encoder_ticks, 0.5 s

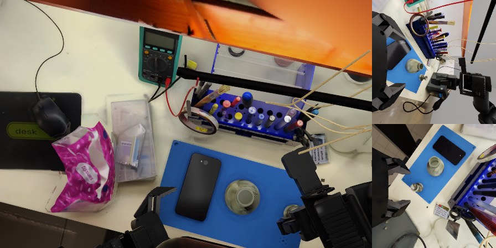R joints -28 -54 65 -121 -117 65 -69, 203 -179 110, 0 0 -100, 62 -79 0, 74. L joints 48 20 -19 -104 -10 -22 -17, 155 36 100, 62 -72 -31, -76 -65 0, 107. Camera 183 57 1051, 15 4 -99, 25 -97 0
1731,1430,2784,676,712,2791,1259,74,2597,2277,1835,868,1932,1799,1856,107

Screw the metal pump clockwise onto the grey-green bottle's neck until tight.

1728,1428,2788,675,713,2789,1261,73,2553,2278,1793,921,1929,1788,1889,107
